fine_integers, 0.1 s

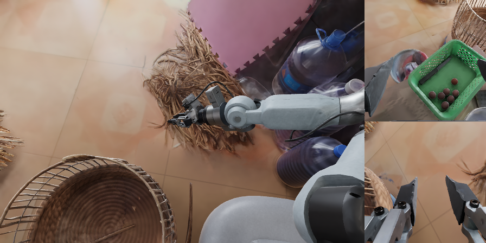R 331 -519 346, 75 -9 -66, -49 -75 -45, 32. L 305 574 723, 71 -39 -59, -48 -88 -1, 92. Camera 252 -195 1189, 4 -35 -93, -99 -12 0
33137,-51875,34603,-24952,9911,-11796,3241,30541,57419,72300,25400,-6594,12854,9220

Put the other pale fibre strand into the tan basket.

31805,-53797,32431,-25052,10089,-11697,3344,30541,57419,72300,25400,-6594,12854,9220
